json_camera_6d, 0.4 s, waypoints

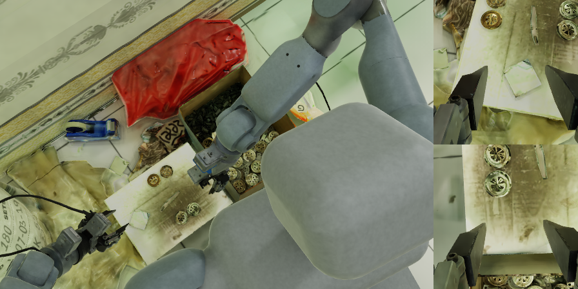R -32 111 1295, -27 48 83, -60 -76 25, 52. L -255 195 1242, 45 -26 86, 73 66 -17, 49. Camera 1479, 0 -25 -97
{"right": {"position": [-0.032, 0.111, 1.295], "rotation": [-0.758, 0.429, -0.490, -0.595, -0.763, 0.253], "gripper": 0.052}, "left": {"position": [-0.255, 0.195, 1.242], "rotation": [0.522, -0.700, -0.488, 0.728, 0.663, -0.174], "gripper": 0.049}}

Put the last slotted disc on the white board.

{"right": {"position": [-0.010, 0.076, 1.282], "rotation": [-0.758, 0.443, -0.480, -0.601, -0.761, 0.246], "gripper": 0.053}, "left": {"position": [-0.255, 0.196, 1.242], "rotation": [0.522, -0.699, -0.488, 0.728, 0.664, -0.173], "gripper": 0.050}}
